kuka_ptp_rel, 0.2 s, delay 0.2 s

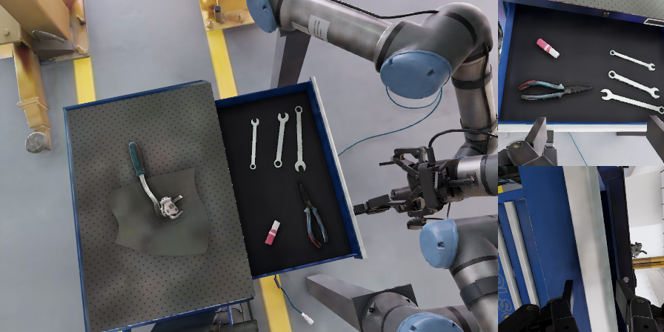R joints 35 -159 -66 -115 37 82, -35 176 -60, 98 0 -20, 19 -14 97, 42. L joints -186 -70 -139 -51 123 -98, -24 141 220, 52 -20 -83, 1 -97 23, 88. Camera 314 215 995, -5 -23 -97, -98 21 0

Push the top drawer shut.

R: PTP_REL {A1 0.05, A2 -1.20, A3 0.73, A4 0.57, A5 0.05, A6 -0.53}
R: GRIP(41.9)
